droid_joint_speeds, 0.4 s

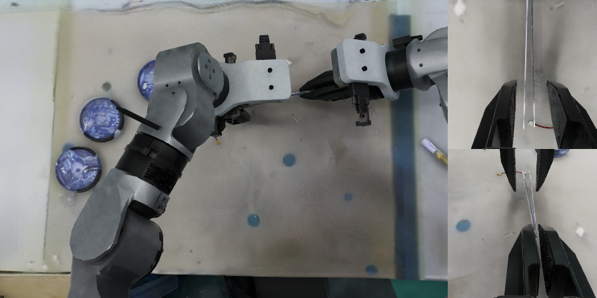R joints -31 -41 18 42 23 -16 75, 287 -138 38, 22 87 -45, 97 -25 -2, 4. L joints -76 3 -60 51 9 28 -72, 302 -56 18, -9 -27 -96, -97 25 2, 25. Camera 140 -54 713, 17 6 -98, -33 -94 -12

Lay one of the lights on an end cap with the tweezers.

[0.08, -0.08, 0.00, -0.25, 0.03, 0.18, -0.05, 1.00, -0.01, 0.05, 0.00, -0.12, 0.00, 0.08, -0.04, 0.71]
